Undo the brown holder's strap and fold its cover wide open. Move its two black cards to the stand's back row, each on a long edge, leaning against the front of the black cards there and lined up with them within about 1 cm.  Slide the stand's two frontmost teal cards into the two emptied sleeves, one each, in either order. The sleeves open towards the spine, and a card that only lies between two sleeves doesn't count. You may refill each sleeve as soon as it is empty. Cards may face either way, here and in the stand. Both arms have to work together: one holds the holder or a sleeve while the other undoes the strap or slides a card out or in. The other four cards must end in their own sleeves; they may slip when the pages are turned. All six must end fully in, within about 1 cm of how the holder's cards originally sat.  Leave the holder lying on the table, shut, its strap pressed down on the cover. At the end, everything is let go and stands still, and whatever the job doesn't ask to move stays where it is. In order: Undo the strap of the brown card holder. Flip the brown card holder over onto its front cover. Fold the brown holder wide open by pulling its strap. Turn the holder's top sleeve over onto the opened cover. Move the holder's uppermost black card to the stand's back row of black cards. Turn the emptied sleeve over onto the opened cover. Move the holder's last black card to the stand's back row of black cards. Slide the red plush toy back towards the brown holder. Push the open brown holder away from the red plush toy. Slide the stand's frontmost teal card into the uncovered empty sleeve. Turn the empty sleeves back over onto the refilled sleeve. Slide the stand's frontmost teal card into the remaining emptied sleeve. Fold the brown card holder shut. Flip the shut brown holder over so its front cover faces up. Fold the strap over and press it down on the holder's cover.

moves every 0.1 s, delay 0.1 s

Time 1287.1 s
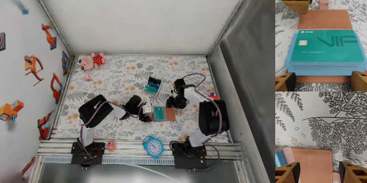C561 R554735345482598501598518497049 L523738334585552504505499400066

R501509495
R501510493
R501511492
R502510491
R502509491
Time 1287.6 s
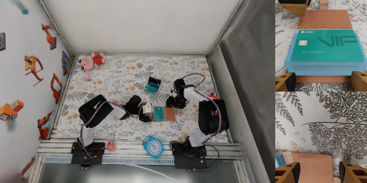C561 R554737346481598501598519497049 L523738334585552504505499400066

R502507491
R501507491
R502507491
R502507491
R502507491
R502507491
R502506491
R501505492
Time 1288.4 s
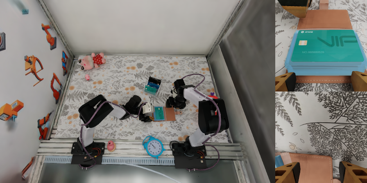C561 R554738345482598501598518497049 L523738334585552504505499400066

R500503495
R500502496
R500502496
R500502496
R500502496
R500502497
R500502497
R500501497
R500501497
R500501497
R500501497
R500501497
R500501497
R500501497
R500501497
R500501497
R500501497
R500501497
R500501497
R500501497
R500501497
R500501497
R500501497
R500501497
R500501497
R500501497
R499501498499501500494
R499501498499501500494
R497501499499500501494
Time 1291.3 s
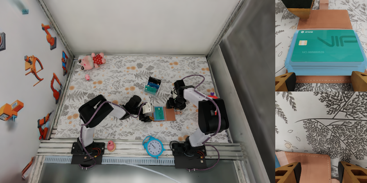C561 R555738345483599500598517497043 L523738334585552504505499400066

R496500499
R494500499
R492500499
R492500499
R490500499
R491498499
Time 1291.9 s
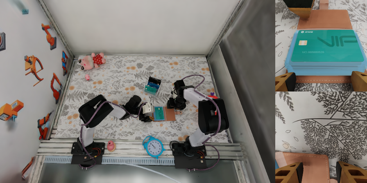C561 R555739345484599500599516496041 L523738334585552504505499400066

R491497499
R491494499
R490492499
R490489499
R490486499499500503500
R490483500499500504500
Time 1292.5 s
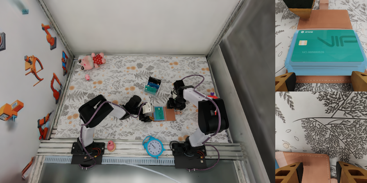C561 R555739344484599499599516496041 L523738334585552504505499400066

R489479502500501504500
R487475505502501506500
R485471507503501507500
R486473508504500507500
R487475508504500506500
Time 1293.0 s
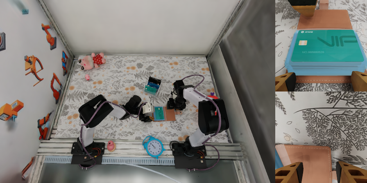C561 R554736343483599497598517496041 L523738334585552504505499400066

R488479507503500505500
R489481507503500505500
R488481508503500505500
R488481508504500505500
R489481508504500505500
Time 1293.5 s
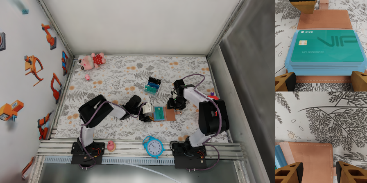C561 R554736342483598496598517495041 L523738334585552504505499400066

R489482508504500505500
R489482508504500505500
R489482508504500505500
R489482508504500505500
R489482508504500505500
R490484508504500504500
R493489505502501503500
R496496501
R498499499
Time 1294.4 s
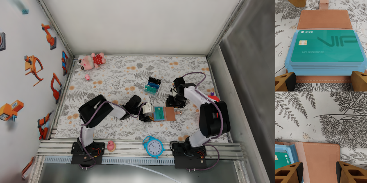C561 R552731345479598500598521496041 L523738334585552504505499400066

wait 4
R504503500500500499500
R508506500500500498500
R512510499500500497500
R515513499500499496500
R515513498500499496500
R514515498500499496500
R512517498500499496500
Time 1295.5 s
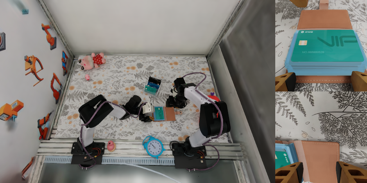C561 R552732344479598499598521495041 L523738334585552504505499400066

R510518499500499497500
R510520499500499497500
R510519500500500497500
R510520499500500496500
R510519500500500496500
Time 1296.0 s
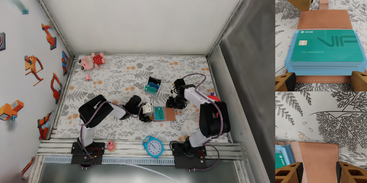C561 R552734344479598500598521496041 L523738334585552504505499400066

R510520499499500496500
R510518499499500497500
R510517498498500497500
R510516498498500496500
R510516498498500496500
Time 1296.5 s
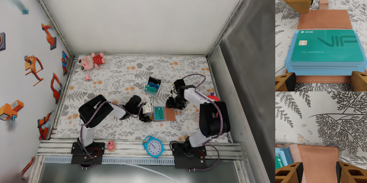C561 R552735344479598501598521496041 L523738334585552504505499400066

R510516498498500496500
R510515498498500496500
R510515498498500496500
R510515498498500497500
R510515498498500497500
R510515498498500496500
R510515498498500496500
R510515498498500496500
R510515498498500496500
R508515498498500496500
R506515498498500497500
R505515498498500497500
R504515499499500496500
R503515499499500496500
R501515499499500496500
R502515498498500496500
R504515498498500496500
R506514499498501496500
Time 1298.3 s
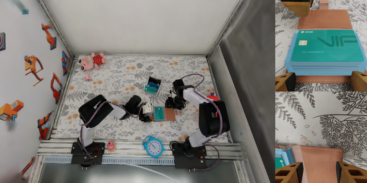C561 R551735344478598501598522497041 L523738334585552504505499400066

R506514499498501496500
R506513499498501496500
R506513499499500496500
R506513499499500496500
R506513499499500496500
R506513499499500496500
R506513499499500496500
R506513499499500496500
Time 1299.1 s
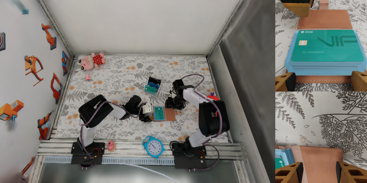C561 R551736344479598501598521496041 L523738334585552504505499400066

R506512498498500497500
R505509498
R503505499
R503503499
R503503499
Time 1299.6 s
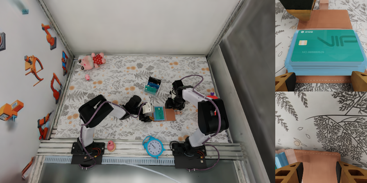C561 R552738344480598499598520496041 L523738334585552504505499400066

R503503499
R503503499
R503503499
R503503499
R503503499
R503503499
R503503499
R502503499
R501498499
R501493499
R504493500
R507494500
R509494500
R512494500
R512494500
R511494500
R509495499
R506494498
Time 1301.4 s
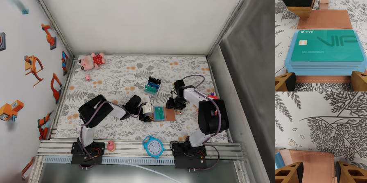C561 R554738345481598500598519496040 L523738334585552504505499400066

R503494498
R502494498
R501494498
R501494498
R501494497
R501494498
R501494497
R501494497
R501494498
R501494497
R501494497
R501494497
R501494497
R501494497
R500494498
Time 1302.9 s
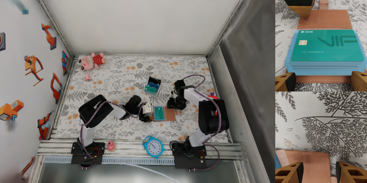C561 R555738344482598499598518496040 L523738334585552504505499400066

R499494500
R498494502
R498494503
R498494504
R498494505
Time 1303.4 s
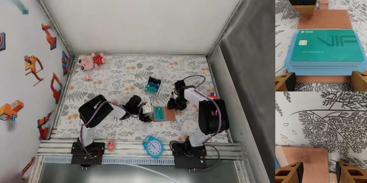C561 R556738343482598497598517496040 L523738334585552504505499400066

R498494505
R498494505
R498494505
R498494505503500501500
R498494505503500501500
R499494505
R499494505
R499494505
R499494505
R498494505
R498494505
R499495505
R499496504
R499496503
R499496503
R499496503
R499496503
R499496503
R499497503
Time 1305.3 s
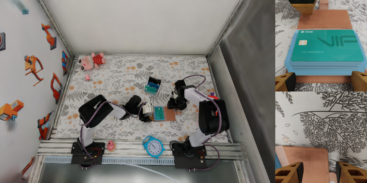C561 R556737343482598498598518496040 L523738334585552504505499400066

R499498502
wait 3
R499502501
R499505501
R499507501
R499508501
R499508501
R499508500
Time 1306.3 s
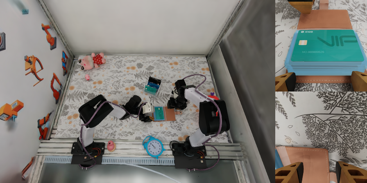C561 R555737344482598500598518496040 L523738334585552504505499400066

R499508499
R499508499
R499508499
R499508498
R499508498
R499508498
R499508498
R499508498
R499508498
R500507497
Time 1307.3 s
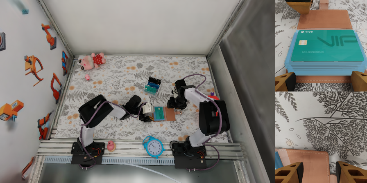C561 R555737345482598501598518497040 L523738334585552504505499400066

R500506497
R500506497
R500506496
R500505496
R500505496
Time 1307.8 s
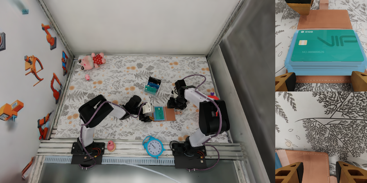C561 R555737345482598501598518497040 L523738334585552504505499400066

R500505497
R500505497
R500505497
R500505497
R500505497
R500505497
R500504497
R499502498
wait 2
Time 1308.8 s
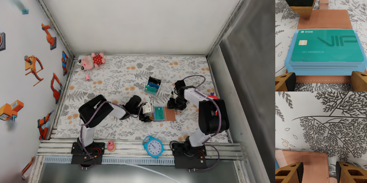C561 R555738344482598500598518496040 L523738334585552504505499400066

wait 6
R498500500
R496500500
R494500500
R492500500
R491500500
R490500500
R492500500
R494500500
